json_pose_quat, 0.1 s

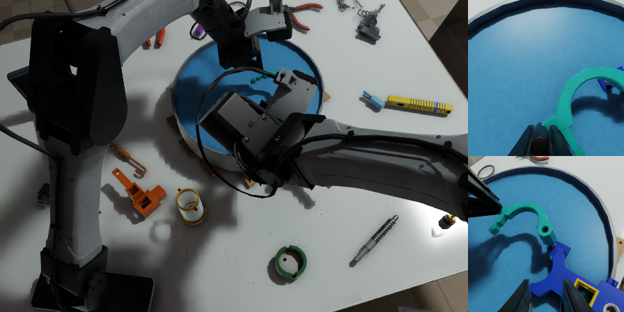R 309 21 135, 81 -3 -59, -21 -94 -25, 23. L 431 69 118, 11 -44 -89, -97 -25 1, 11. Camera -88 -1 737, 46 12 -88, 13 -99 -7
{"right": {"position": [0.309, 0.021, 0.135], "rotation": [0.064, -0.877, 0.155, -0.450], "gripper": 0.023}, "left": {"position": [0.431, 0.069, 0.118], "rotation": [0.147, 0.770, -0.594, 0.182], "gripper": 0.011}}

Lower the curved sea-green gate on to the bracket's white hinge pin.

{"left": {"position": [0.434, 0.072, 0.118], "rotation": [0.150, 0.771, -0.589, 0.192], "gripper": 0.000}}
